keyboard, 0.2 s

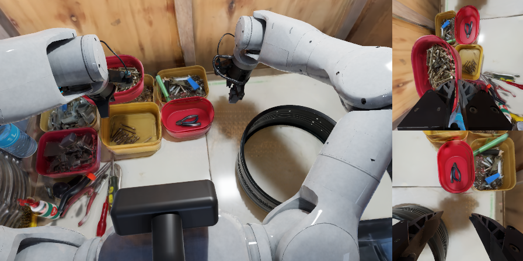R 116 713 514, -17 99 0, -4 -1 100, 62. L -228 568 404, -7 92 39, 17 39 -90, 2. Camera 888, 0 89 46, 100 0 0

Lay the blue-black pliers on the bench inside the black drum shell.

R> a23 f13 s3 x1 L> x2
